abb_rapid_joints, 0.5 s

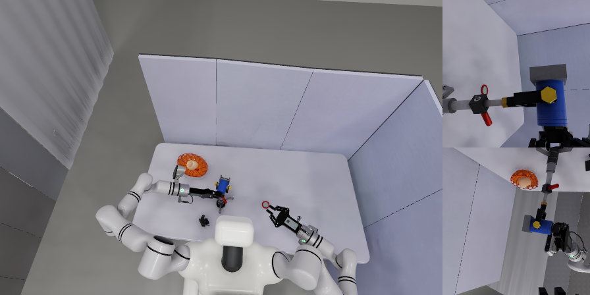R joints -36 85 -95 -105 -33 -69 239, 224 -158 333, 56 83 -1, -82 54 -19, 14. L joints -26 -73 126 74 32 65 -161, 300 63 245, 2 -95 -31, -7 -31 95, 23. Camera -119 42 1399, 50 1 -86, 6 -100 2
T_ROB_R: MoveAbsJ [-35.7,85.2,-95.5,-105.2,-33.0,-68.9,238.6], vmax, fine, tool0;
T_ROB_R: g_MoveTo 13.7;
T_ROB_L: MoveAbsJ [-26.2,-73.2,125.6,74.3,32.2,65.5,-160.9], vmax, fine, tool0;
T_ROB_L: g_MoveTo 23.3;

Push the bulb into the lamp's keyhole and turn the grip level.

T_ROB_R: g_MoveTo 13.9;
T_ROB_L: MoveAbsJ [-39.0,-54.0,134.4,100.8,46.2,42.3,-186.4], vmax, fine, tool0;
T_ROB_L: g_MoveTo 11.1;
